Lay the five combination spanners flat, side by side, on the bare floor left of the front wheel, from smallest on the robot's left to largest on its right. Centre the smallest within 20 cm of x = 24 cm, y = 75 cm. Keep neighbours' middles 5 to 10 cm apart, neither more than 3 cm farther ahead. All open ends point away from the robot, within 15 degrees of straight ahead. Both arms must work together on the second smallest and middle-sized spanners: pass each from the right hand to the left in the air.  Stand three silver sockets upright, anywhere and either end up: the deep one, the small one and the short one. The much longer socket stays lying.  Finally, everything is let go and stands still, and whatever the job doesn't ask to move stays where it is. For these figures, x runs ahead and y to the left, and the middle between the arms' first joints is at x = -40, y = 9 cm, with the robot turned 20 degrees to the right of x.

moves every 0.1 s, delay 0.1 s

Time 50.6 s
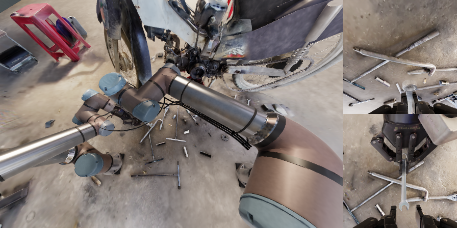C566 R449635301500600500532500595033 L433658306567571478532500595010

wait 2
L495500505500496500490
L480501518500487501490
L457502536500474502490
L429502552500458503490
L402501562500445502490
L379499563500435502490
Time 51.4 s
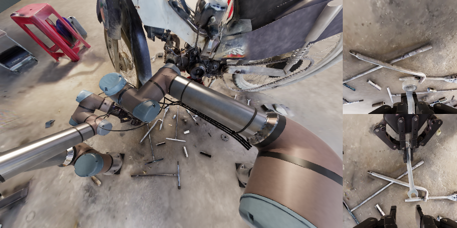C566 R450635301500600500532500595033 L424659314569572490514500599010

L400498548501447501490
L392496539501445500490
L392495528501447499490
L395494520501449498490
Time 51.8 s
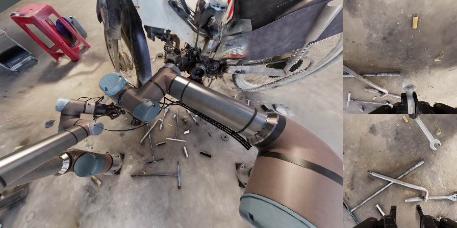C566 R450635301500600500532500595033 L398658326565573523466500594010

L411494513501458498490
L438496507501471498490
L462497503501482499490
L480498501501491499490
